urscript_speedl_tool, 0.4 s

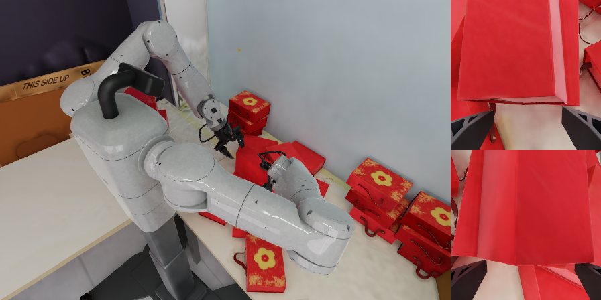R 198 806 645, 2 81 59, 65 -46 61, 77. L 52 813 806, 50 86 -12, -70 32 -64, 68. Camera 980, 0 70 71, 100 0 0

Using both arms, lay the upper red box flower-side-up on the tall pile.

speedl(in_tool([0.005, 0.020, -0.015, 0.85, -0.05, 0.37]), a=5) # right
rq_move(1) # right
speedl(in_tool([0.002, -0.011, -0.009, -0.55, 0.10, -0.26]), a=5) # left
rq_move(0) # left
